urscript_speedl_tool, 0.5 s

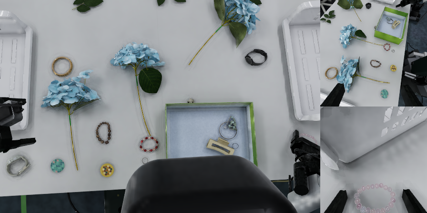R 481 1038 76, 33 71 62, 88 1 -47, 86. L -313 731 99, 67 72 18, 33 -7 -94, 88. Camera 1055, 0 98 18, 100 0 0

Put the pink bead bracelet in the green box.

speedl(in_tool([0.001, 0.001, -0.001, -0.01, 0.00, 0.00]), a=5) # right
rq_move(144) # right
speedl(in_tool([0.000, 0.000, 0.000, 0.00, 0.00, 0.00]), a=5) # left
rq_move(0) # left
